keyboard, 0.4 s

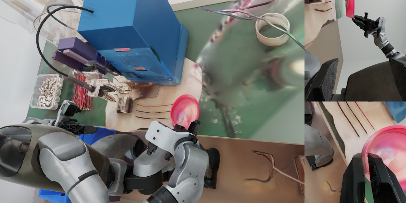R -261 646 131, -45 70 56, 58 -24 77, 7. L -548 627 158, 99 0 -10, 0 -100 -6, 61. Camera 722, -44 85 28, 89 46 0

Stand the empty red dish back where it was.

R> d23 f3 w4 e11 x7
